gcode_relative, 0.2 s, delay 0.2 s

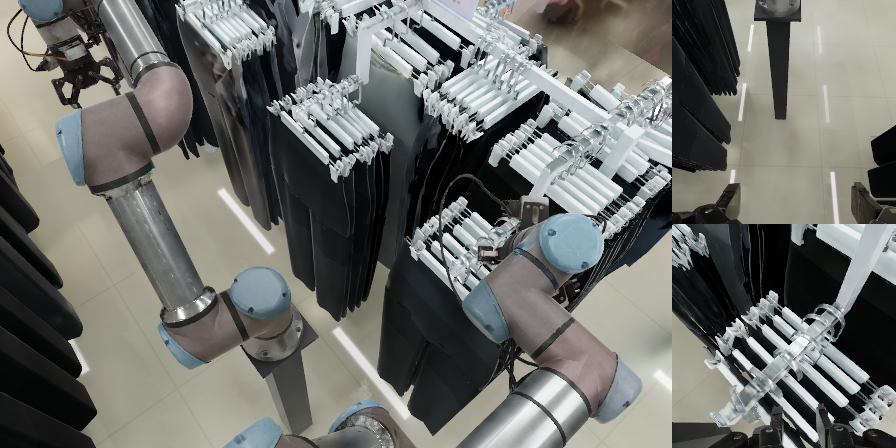R 373 -33 1293, 29 30 -91, 72 -69 0, 30. L -41 875 1231, 0 -42 -91, -100 -1 0, 88. Camera -163 -208 2127, 34 43 -84, 79 -62 0

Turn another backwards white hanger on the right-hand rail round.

T1 G91 G1 X1.1 Y8.4 Z0.3 A0.0 B0.0 C-5.5 S29.2
T2 G91 G1 X0.0 Y0.0 Z0.0 A0.0 B0.0 C0.0 S87.6
